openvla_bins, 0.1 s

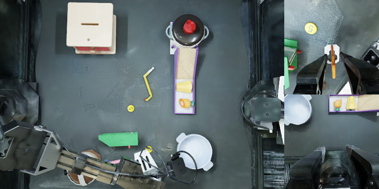R 293 42 601, -35 6 94, 0 -100 7, 36. L 3 253 783, -8 10 99, 34 94 -7, 22. Camera 854, 1 -6 -100

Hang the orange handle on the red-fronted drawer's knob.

128 128 128 128 128 128 148 128 128 128 128 128 128 94
